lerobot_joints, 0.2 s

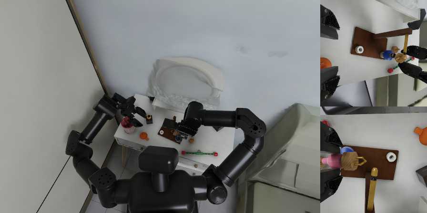R joints 44 -137 -65 -128 -129 65 -29, 360 -129 109, 32 7 -94, 89 -37 27, 28. L joints -69 46 -53 -94 25 28 -90, 457 103 127, -24 -67 -70, -95 32 2, 52. Camera -157 -5 1175, 57 0 -82, -3 -100 -2
{"right_j1.pos": 44.0, "right_j2.pos": -137.1, "right_j3.pos": -64.8, "right_j4.pos": -128.2, "right_j5.pos": -129.3, "right_j6.pos": 64.9, "right_j7.pos": -29.2, "right_grip.pos": 33, "left_j1.pos": -68.8, "left_j2.pos": 45.7, "left_j3.pos": -53.0, "left_j4.pos": -93.5, "left_j5.pos": 24.6, "left_j6.pos": 27.8, "left_j7.pos": -90.1, "left_grip.pos": 63}

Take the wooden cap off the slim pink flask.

{"right_j1.pos": 43.6, "right_j2.pos": -135.2, "right_j3.pos": -63.3, "right_j4.pos": -132.8, "right_j5.pos": -133.4, "right_j6.pos": 57.5, "right_j7.pos": -37.1, "right_grip.pos": 0, "left_j1.pos": -73.3, "left_j2.pos": 41.9, "left_j3.pos": -59.3, "left_j4.pos": -91.9, "left_j5.pos": 24.5, "left_j6.pos": 25.4, "left_j7.pos": -89.9, "left_grip.pos": 63}
